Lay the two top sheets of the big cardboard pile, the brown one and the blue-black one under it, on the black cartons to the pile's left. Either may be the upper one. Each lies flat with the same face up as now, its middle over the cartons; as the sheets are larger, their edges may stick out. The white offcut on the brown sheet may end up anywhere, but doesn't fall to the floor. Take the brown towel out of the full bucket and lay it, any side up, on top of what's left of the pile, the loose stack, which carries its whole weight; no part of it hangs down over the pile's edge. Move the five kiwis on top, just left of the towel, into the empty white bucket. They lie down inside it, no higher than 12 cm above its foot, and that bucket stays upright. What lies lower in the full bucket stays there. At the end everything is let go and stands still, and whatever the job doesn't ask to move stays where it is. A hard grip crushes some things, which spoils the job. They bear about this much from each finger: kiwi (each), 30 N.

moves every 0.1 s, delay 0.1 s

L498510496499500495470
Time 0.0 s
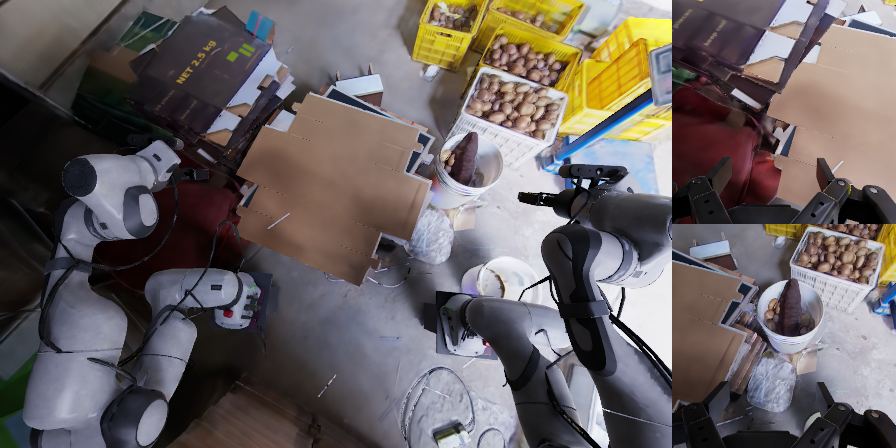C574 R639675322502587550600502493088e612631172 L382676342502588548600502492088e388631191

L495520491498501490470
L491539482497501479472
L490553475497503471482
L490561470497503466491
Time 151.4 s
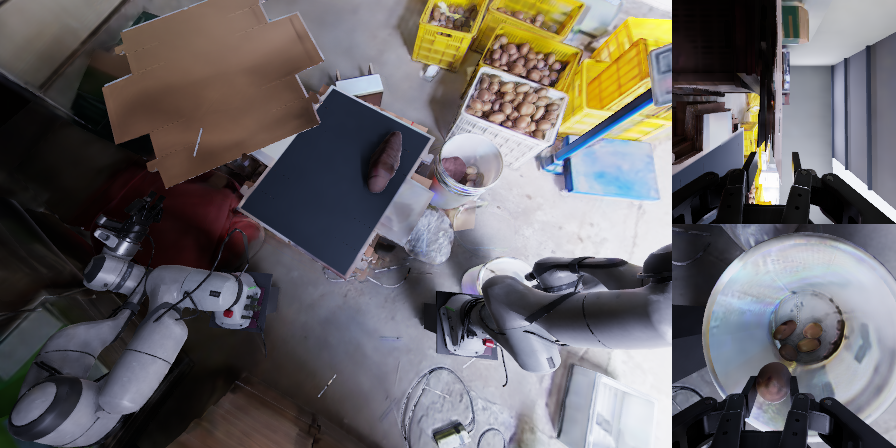C574 R686788253484598493589517543037e663617248 L331706336543497590500400497040e357648187

R500562510506500503500
R501583507504499503500
R501598504502499503500
R501606503501498503500
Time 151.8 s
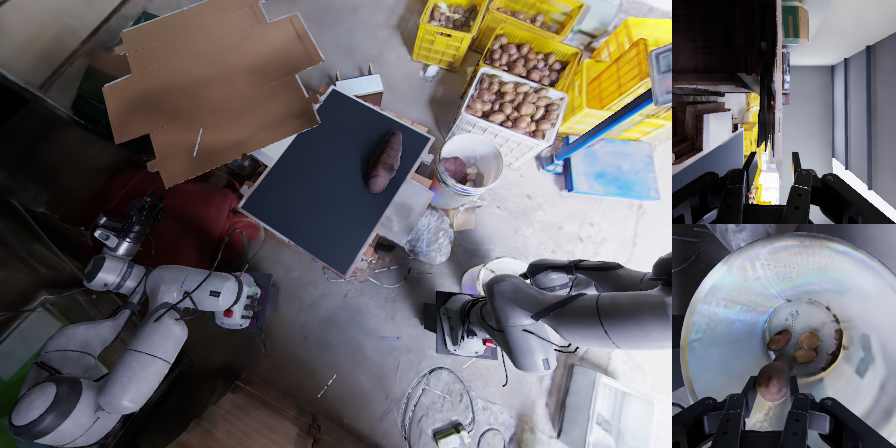C574 R686799256484599499589515543037e674626247 L331706336543497590500400497040e357648187

R502609501500498503500
R503603499500497502500
R504597497499497501500
R504584495499497501500
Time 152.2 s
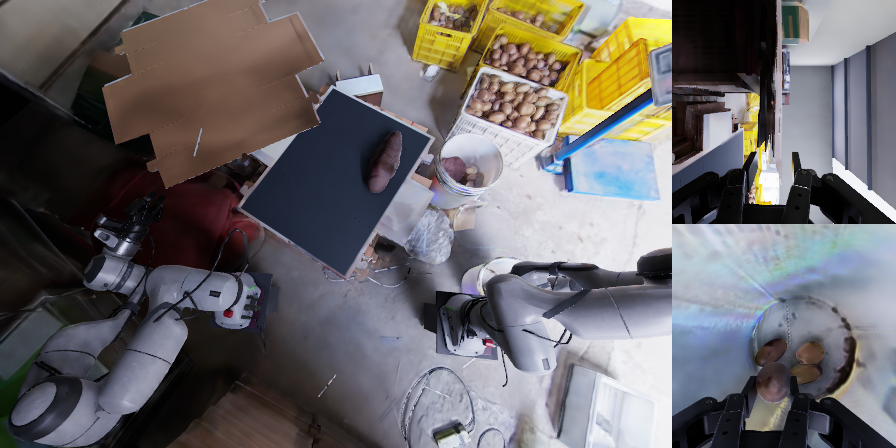C574 R685824258481598500589517542037e691651251 L331706336543497590500400497040e357648187

R504574494499496500500
R504559493499496500500
R503549493498496500500
R502534493498496500500
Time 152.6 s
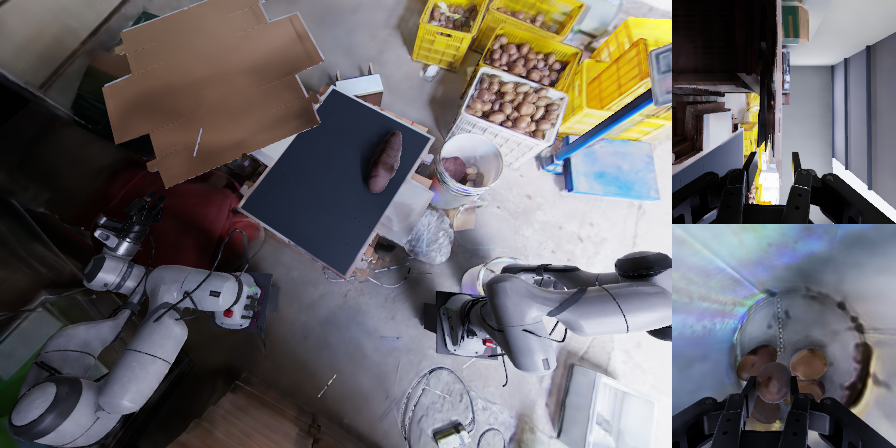C574 R685842258481598501589517542037e697670252 L331706336543497590500400497040e357648187

R502524493498496499500
R501516493498496499500
R500512492498496500500
R499511492498496500500
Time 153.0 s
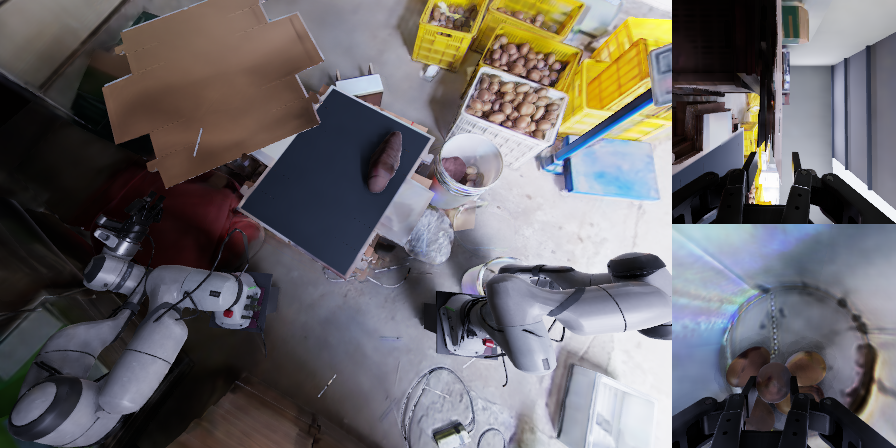C574 R686846258481598501589517541037e697675252 L331706336543497590500400497040e357648187

R498511492498496500500
R498510493498496500500
R498508495
R499505497
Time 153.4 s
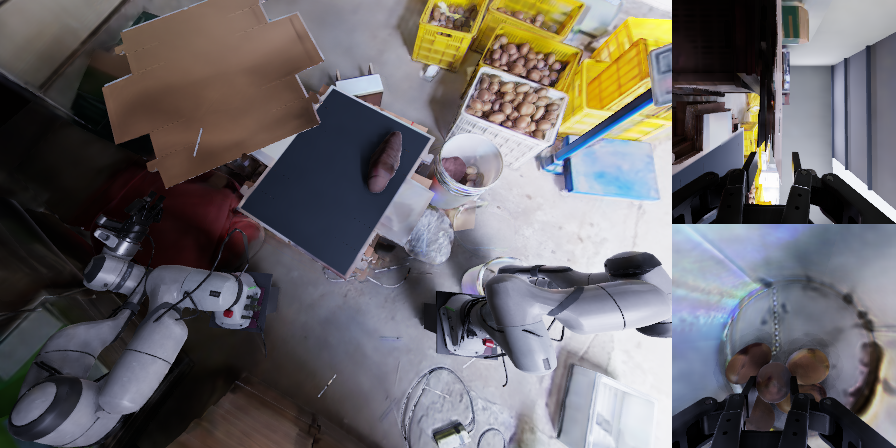C574 R686847257481598499588517544037e697676253 L331706336543497590500400497040e357648187

hold
hold
R501498500
R501497500
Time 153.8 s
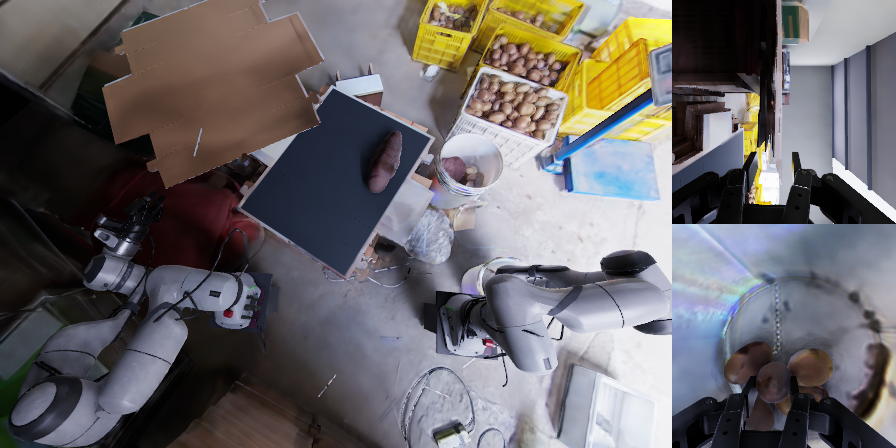C574 R686849256481598498588517545037e697678254 L331706336543497590500400497040e357648187

R500497500
R500497500
R500497500
R500498500
R500498500
R500498500
R500498500500501501508
R500497500500501501509
R499498501500501501506
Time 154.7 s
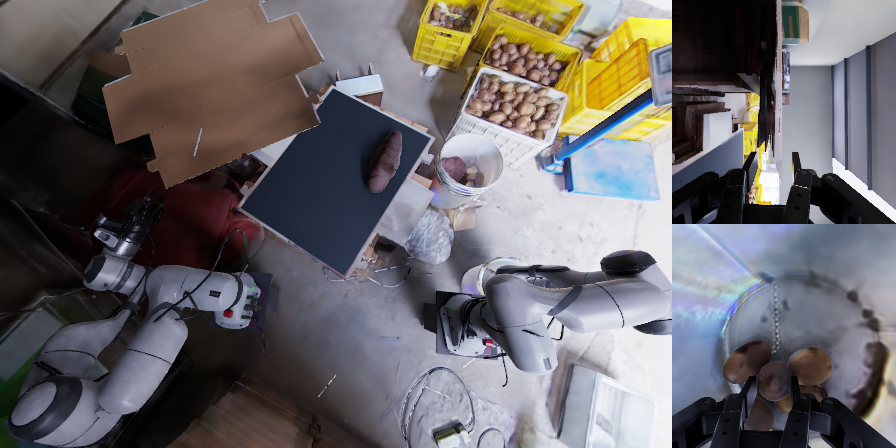C574 R686849256482598498588517545043e697678254 L331706336543497590500400497040e357648187

R498498501
R497499500
R496499501
R496499501
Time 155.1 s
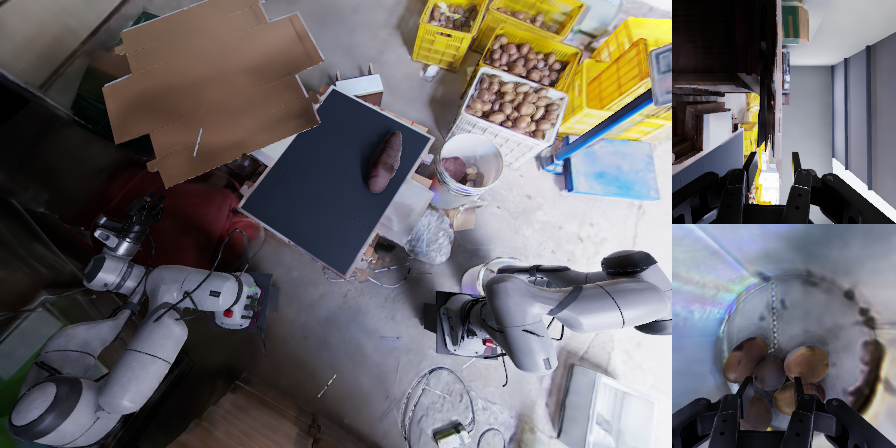C574 R687849256482598498588517544046e697677254 L331706336543497590500400497040e357648187

R497499501
R498499501
hold
R500491500
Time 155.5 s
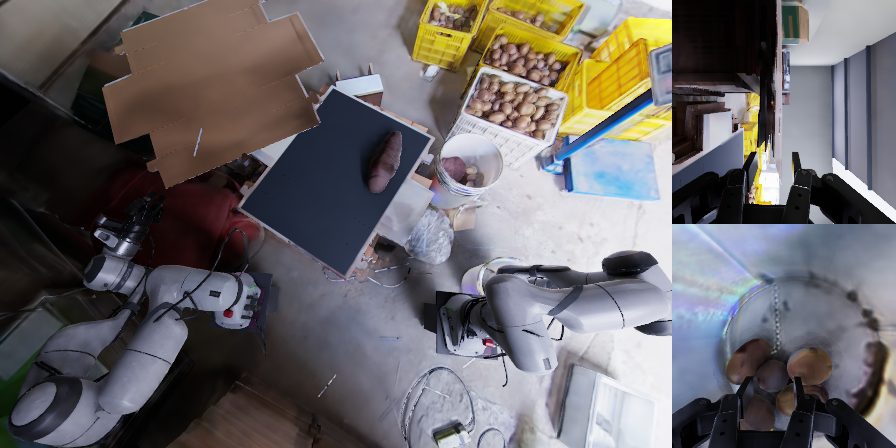C574 R686848256481598498588518544046e697676254 L331706336543497590500400497040e357648187

R500484500
R500462500
R500443500
R500422500
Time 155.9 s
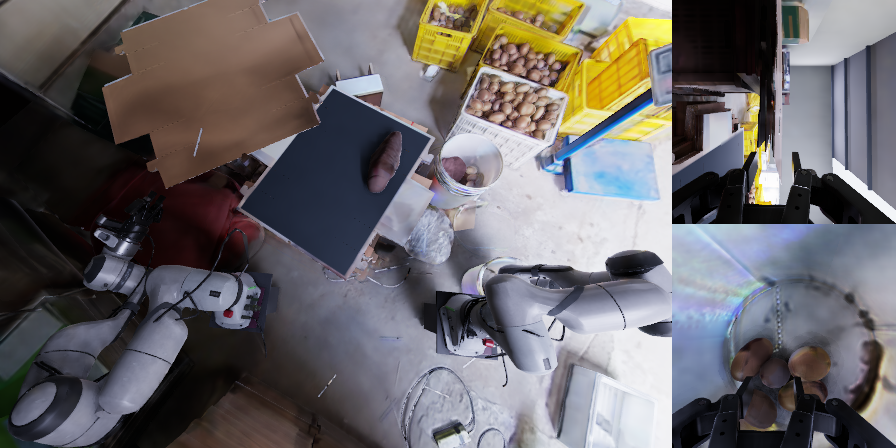C574 R686844256481598498588518544046e696672254 L331706336543497590500400497040e357648187

R499408500
R498399500
R497395500
R496394500
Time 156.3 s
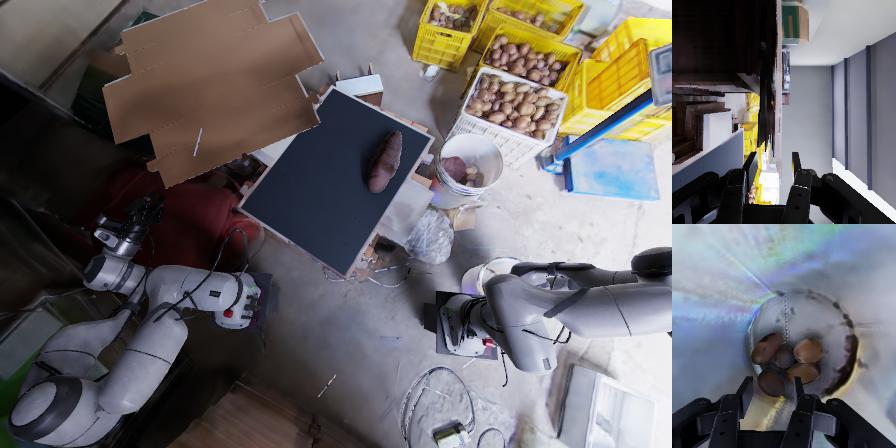C574 R687818257480598498588518544046e687646250 L331706336543497590500400497040e357648187

R496395499
R497408499
R498422498
R500449498
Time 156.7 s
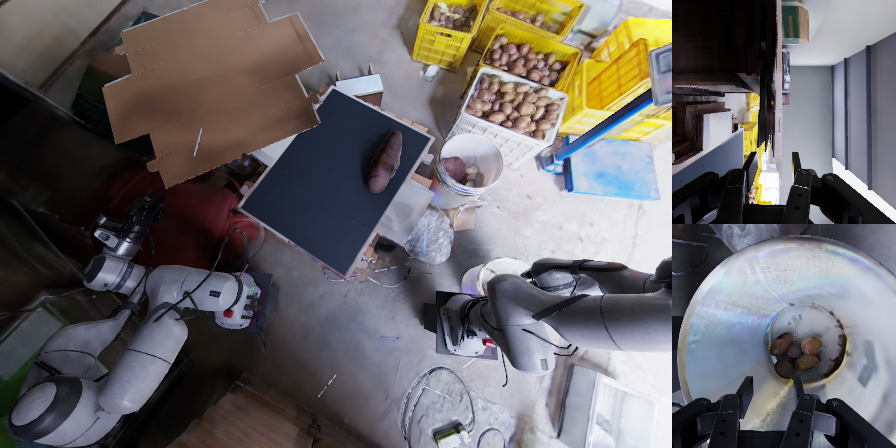C574 R686795257479598499587519544046e672624245 L331706336543497590500400497040e357648187

R501471498
R502488500
R502497502
R504500503
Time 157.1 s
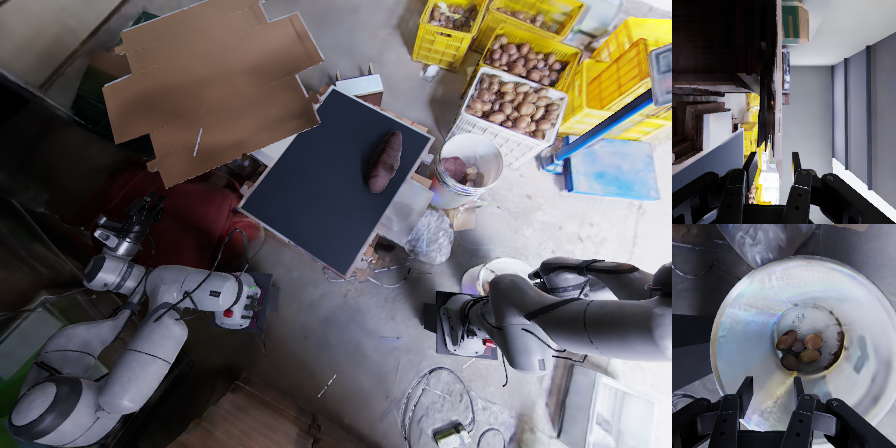C574 R685785255480598498588519544046e660614241 L331706336543497590500400497040e357648187

R506500504
R507500504
R507500503
R507500503
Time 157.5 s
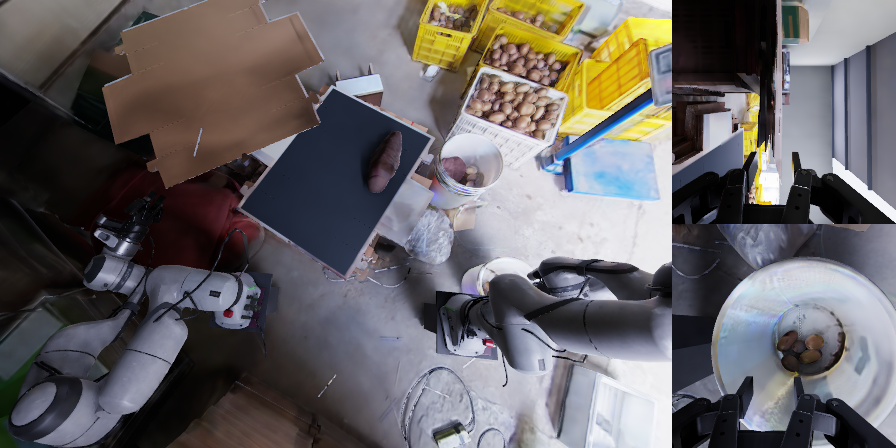C574 R685785256480598498588519544046e660614241 L331706336543497590500400497040e357648187

R505501502
R503501501
hold
hold
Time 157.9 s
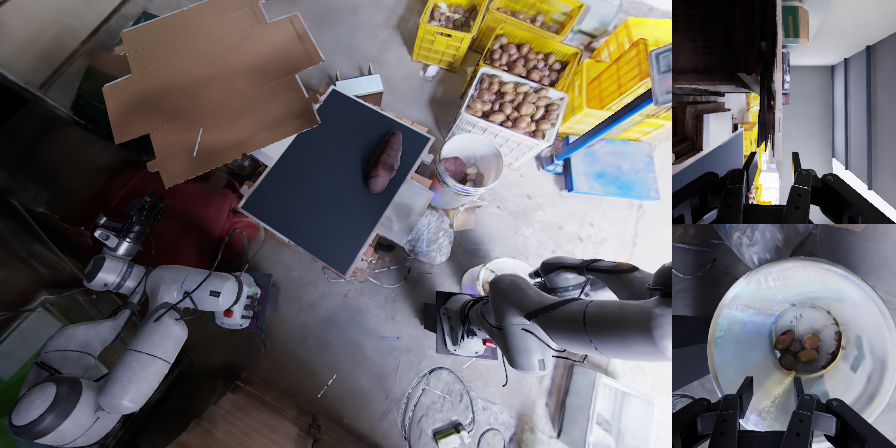C574 R686784256481598498588518544046e660614241 L331706336543497590500400497040e357648187

hold
hold
hold
hold
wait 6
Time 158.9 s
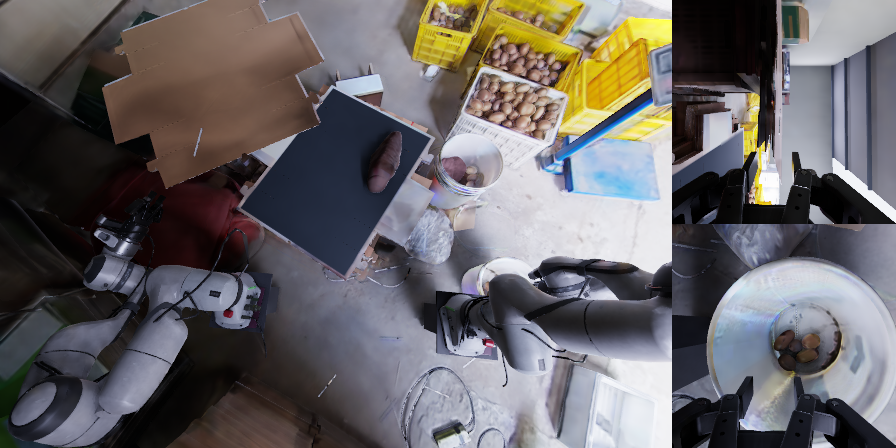C574 R686785256481598498588518544046e660614241 L331706336543497590500400497040e357648187

hold
hold
hold
hold
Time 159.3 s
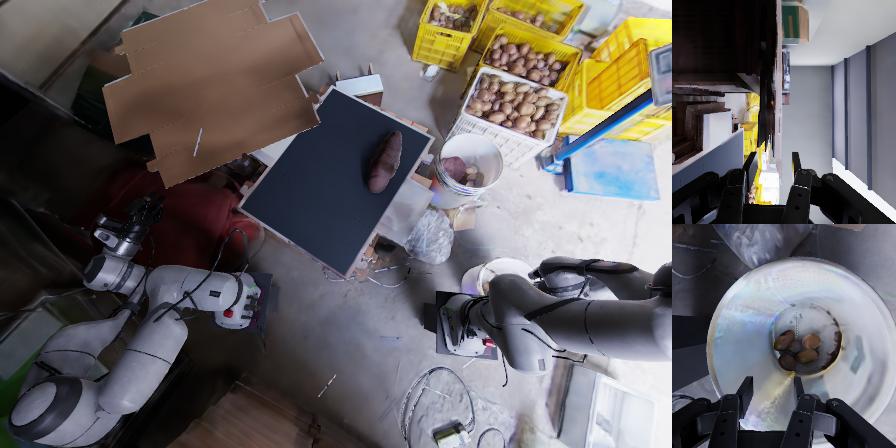C574 R686785256481598498588518544046e660614241 L331706336543497590500400497040e357648187

done
